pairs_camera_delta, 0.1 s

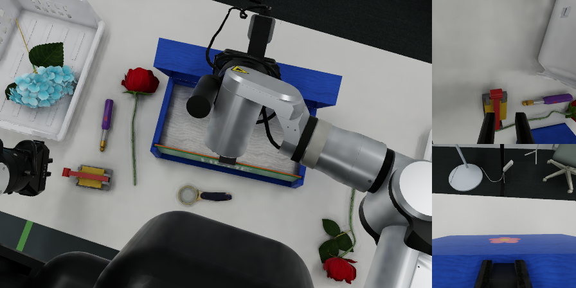R 64 -159 809, 14 -47 87, 97 22 -4, 26. L -401 55 970, 17 0 99, 14 -99 -2, 24. Camera 1071, 0 -19 -98

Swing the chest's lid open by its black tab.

R: position x=+4 y=-13 z=+4 rotation rx=+0.7 ry=+0.1 rz=+0.0 grip=-26 | L: position x=+0 y=+0 z=+0 grip=+1
